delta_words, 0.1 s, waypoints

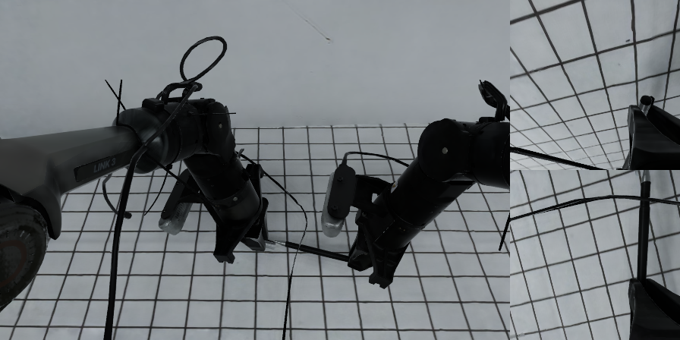R 124 511 292, -30 95 2, 27 7 96, 7. L -12 516 327, 29 96 -3, 28 -5 96, 10. Camera 570, -2 75 66, 100 3 0

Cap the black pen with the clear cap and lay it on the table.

R right 2 down 2 near 3 tipnear 1 tipright 1 close 7 L up 4 near 1 tipaway 0 close 10
